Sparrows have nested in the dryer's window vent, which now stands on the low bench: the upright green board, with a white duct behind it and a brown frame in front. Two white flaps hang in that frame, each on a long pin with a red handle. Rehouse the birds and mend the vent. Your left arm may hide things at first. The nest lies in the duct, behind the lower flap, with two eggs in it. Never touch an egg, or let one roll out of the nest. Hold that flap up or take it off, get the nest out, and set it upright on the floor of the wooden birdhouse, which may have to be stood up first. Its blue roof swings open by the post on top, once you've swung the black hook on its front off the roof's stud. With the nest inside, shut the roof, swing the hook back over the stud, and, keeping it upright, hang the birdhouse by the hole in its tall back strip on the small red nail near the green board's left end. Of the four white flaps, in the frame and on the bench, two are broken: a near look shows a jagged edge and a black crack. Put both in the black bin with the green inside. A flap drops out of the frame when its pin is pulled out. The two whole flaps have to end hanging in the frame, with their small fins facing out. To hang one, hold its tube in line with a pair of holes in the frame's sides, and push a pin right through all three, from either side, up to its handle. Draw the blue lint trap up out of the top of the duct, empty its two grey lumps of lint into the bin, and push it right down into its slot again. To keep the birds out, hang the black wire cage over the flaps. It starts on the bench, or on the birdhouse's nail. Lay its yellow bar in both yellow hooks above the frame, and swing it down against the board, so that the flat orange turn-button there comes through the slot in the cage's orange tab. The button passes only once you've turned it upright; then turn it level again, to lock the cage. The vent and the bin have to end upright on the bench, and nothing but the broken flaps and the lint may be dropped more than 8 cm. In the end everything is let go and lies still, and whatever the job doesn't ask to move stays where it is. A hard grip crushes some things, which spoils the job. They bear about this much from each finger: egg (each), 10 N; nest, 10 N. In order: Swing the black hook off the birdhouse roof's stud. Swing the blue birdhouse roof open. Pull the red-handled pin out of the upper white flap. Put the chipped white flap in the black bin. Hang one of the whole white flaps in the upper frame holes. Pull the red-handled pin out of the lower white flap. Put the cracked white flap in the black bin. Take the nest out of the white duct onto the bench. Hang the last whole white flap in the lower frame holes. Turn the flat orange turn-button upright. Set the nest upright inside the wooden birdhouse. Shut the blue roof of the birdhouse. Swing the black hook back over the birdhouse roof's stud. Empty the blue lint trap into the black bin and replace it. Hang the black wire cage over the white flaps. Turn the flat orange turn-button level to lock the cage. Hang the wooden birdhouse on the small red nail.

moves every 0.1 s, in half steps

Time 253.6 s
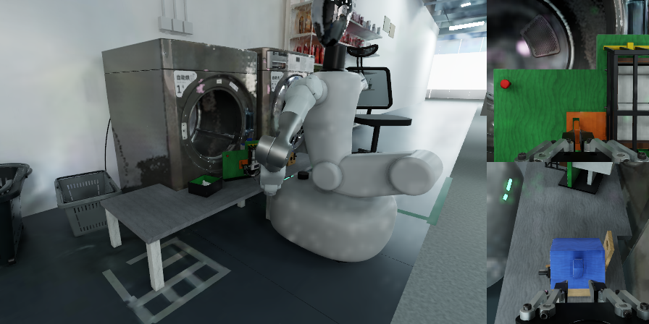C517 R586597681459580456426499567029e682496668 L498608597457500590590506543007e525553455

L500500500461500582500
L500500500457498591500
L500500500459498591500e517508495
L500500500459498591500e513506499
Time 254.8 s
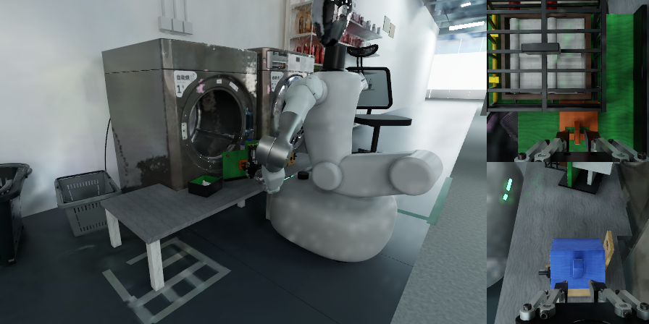C517 R586597681459580456426499567029e681496668 L498607596456499590500600502020e526553455

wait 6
R483514482 L508500483
R467530464 L515500466
R470538457 L521504457
R478536467 L522506455
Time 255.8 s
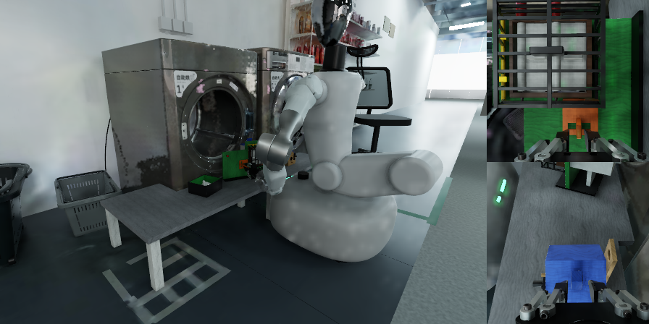C517 R580602676458580457426498568029e678496670 L500607591456498590500600502020e525549453

R488526479 L511502447496502499500
R493518484 L500498439496506499500
R498508491498500498472 L483492433494512501500e468422475
R501504494498500498472 L471492431492516500500e455408480
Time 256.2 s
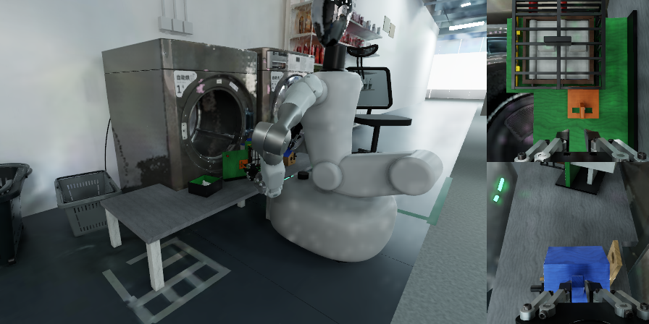C517 R579605674459580456426499568018e676496671 L498604580461499592501600502020e521538449

R503502496500498498482e504508499 L469492434492514500500
R501502496500498500485e504508499 L471494435490516500500
R500500498498500500485 L469488434490516500500
R502500498498502500485 L466490436489516502500
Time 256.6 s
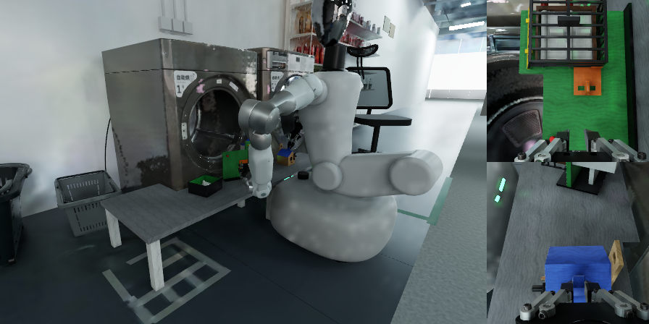C517 R579605674459580456426499567016e676496671 L492601568470503595502600498020e511521449

L468490436490518500500
L465490433492516500500
L466490438491516502500
L468492438490516500500
